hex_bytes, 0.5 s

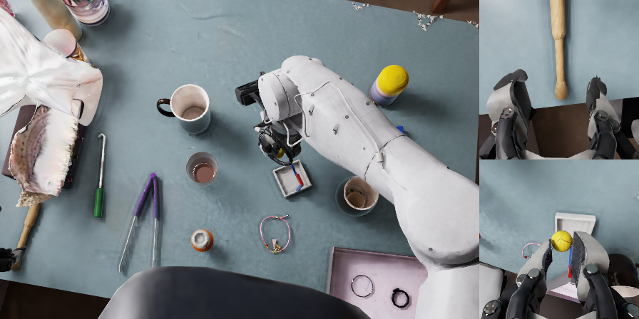R 81 949 246, -4 99 -15, 90 10 43, 21. L -471 969 52, 10 93 34, 96 -1 -27, 61. Camera 1039, 0 97 23, 100 0 0

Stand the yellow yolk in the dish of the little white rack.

8498998A382481084AD9D8008008008008008007BC
